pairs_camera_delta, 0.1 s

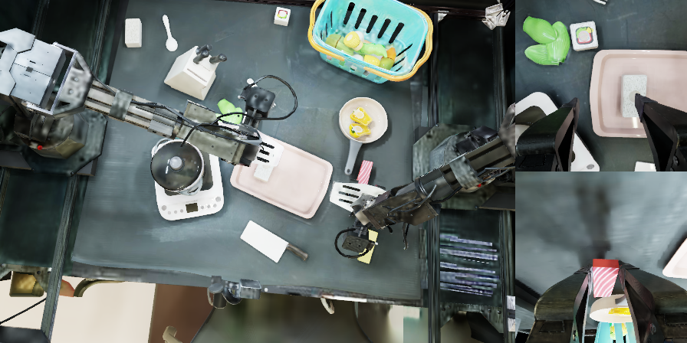R 243 39 938, 11 -14 98, -96 -27 7, 24. L -20 -60 883, 10 -11 99, 94 35 -6, 59. Camera 953, 1 -21 -98

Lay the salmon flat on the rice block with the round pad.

R: position x=-8 y=-1 z=-44 rotation rx=-0.9 ry=-1.3 rz=+1.8 grip=-24 | L: position x=-28 y=-16 z=-7 rotation rx=+0.0 ry=-0.4 rz=-1.8 grip=-1
